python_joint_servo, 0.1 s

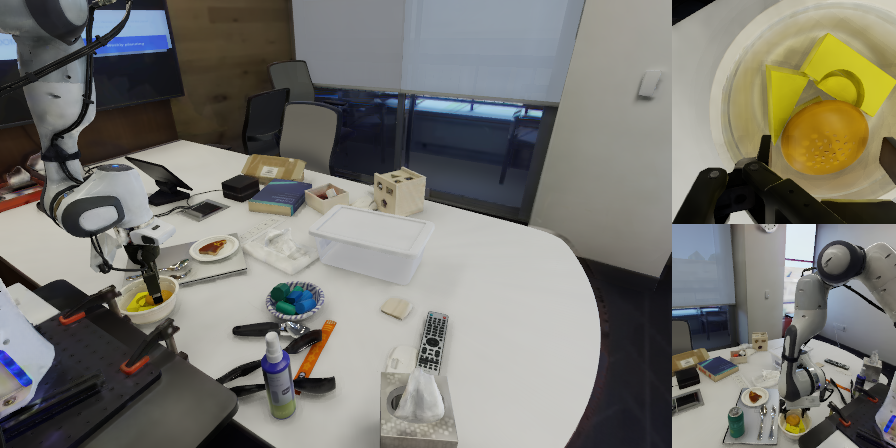R joints 27 44 8 -143 42 189 19, 340 176 51, 0 0 -100, 47 88 0, 80. Camera -45 -646 659, 73 49 -48, 54 -84 -3
arm.servo_j([0.475, 0.771, 0.136, -2.495, 0.728, 3.307, 0.323])
arm.gripper.move(0.080)

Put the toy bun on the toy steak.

arm.servo_j([0.450, 0.837, 0.150, -2.457, 0.695, 3.337, 0.295])
